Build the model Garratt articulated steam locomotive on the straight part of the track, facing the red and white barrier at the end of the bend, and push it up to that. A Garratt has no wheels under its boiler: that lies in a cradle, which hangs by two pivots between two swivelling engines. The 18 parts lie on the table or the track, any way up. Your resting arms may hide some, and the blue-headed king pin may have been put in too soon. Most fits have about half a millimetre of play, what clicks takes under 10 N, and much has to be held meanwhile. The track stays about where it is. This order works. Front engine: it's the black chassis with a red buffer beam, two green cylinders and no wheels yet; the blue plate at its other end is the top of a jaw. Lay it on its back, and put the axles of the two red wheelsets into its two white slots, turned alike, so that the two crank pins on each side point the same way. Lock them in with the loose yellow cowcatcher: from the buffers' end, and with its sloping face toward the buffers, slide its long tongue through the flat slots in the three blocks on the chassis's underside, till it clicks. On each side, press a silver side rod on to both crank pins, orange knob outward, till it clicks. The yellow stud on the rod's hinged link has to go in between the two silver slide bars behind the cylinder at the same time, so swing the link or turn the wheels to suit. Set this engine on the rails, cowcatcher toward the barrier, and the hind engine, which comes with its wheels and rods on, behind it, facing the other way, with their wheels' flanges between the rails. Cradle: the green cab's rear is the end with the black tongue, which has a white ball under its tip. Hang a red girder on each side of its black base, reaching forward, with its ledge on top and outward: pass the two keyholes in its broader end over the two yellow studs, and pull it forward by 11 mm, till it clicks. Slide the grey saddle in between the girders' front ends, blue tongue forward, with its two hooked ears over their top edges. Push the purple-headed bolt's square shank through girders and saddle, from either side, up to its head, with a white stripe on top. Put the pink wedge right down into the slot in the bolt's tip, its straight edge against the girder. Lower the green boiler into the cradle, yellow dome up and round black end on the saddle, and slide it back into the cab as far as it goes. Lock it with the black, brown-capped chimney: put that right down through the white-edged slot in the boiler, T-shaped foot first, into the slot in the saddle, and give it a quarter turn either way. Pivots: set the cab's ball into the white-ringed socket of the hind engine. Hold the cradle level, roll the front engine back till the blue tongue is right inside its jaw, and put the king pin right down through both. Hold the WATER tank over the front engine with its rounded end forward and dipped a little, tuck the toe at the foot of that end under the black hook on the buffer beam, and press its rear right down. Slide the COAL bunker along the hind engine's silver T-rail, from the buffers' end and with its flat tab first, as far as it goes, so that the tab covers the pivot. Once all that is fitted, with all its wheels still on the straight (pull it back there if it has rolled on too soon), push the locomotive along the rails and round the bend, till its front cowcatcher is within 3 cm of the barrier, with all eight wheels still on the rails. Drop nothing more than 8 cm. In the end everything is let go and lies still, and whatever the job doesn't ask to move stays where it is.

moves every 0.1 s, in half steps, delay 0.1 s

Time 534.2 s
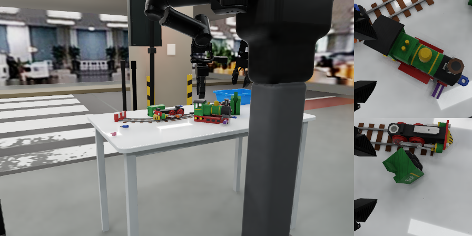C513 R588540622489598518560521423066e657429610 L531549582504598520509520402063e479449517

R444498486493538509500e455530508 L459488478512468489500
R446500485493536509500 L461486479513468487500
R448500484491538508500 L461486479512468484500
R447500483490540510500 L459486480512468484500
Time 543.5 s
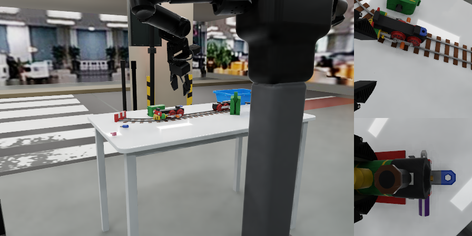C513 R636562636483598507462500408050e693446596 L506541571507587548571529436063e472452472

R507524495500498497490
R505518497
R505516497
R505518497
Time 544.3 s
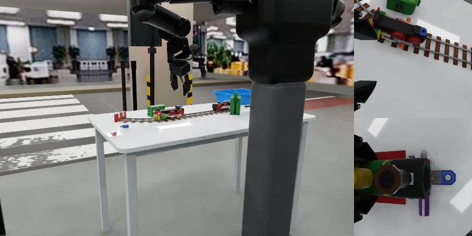C513 R636567636483598507463500407050e691447597 L506541571507587548571529436063e472452472

R505506494
R507506495
R507506495
R507506495
R507504495
R507504495
R504504495
R504502495
R502502497
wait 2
R501502498498500499514
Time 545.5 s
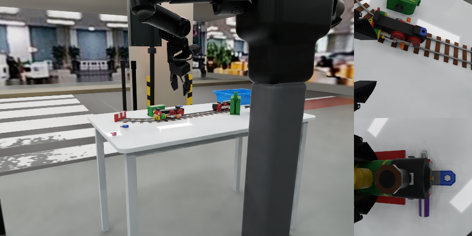C513 R636568636484598507463501407050e691448597 L506541571507587548571529436063e472452472

R501502498498500499514
R501500498500500500512
R499498502502500501506
hold
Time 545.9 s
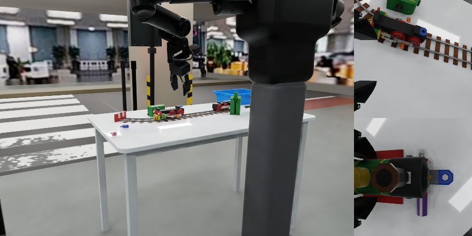C513 R637568636484599507463500407061e691448597 L506541571507587548571529436063e472452472

hold
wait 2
R504466498
R511434496
R506424499
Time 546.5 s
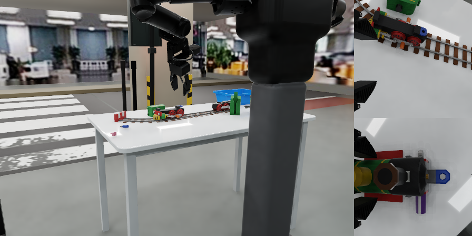C513 R639564635485599507463500407062e693446596 L506541571507587548571529436063e472452472

R503430500
R500458500
R498484503
hold
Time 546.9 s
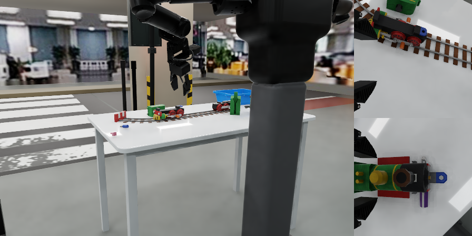C513 R639554635484598507463501407062e697443593 L506541571507587548571529436063e472452472

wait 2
R485498506494500488506
R470496512489500476506
R461494523492498475507
R475498518492500478500
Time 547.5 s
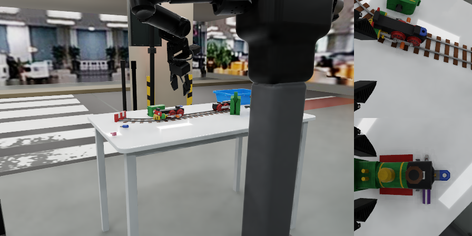C513 R635553636494600502463500407066e687442600 L506541571507587548571529436063e472452472

R483500512494502482500
R488500508498502490500
R494500508498500490500
R493500505496500489500
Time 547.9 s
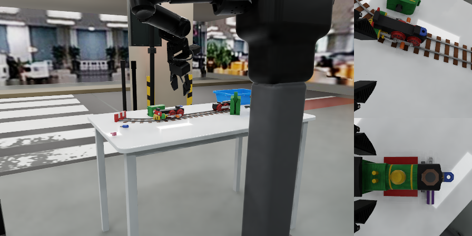C513 R632552638505600498463500407069e674441607 L506541571507587548571529436063e472452472

R486500504495500491500
R489502504495502491500
R489502504496502489500
R492502504498500490500
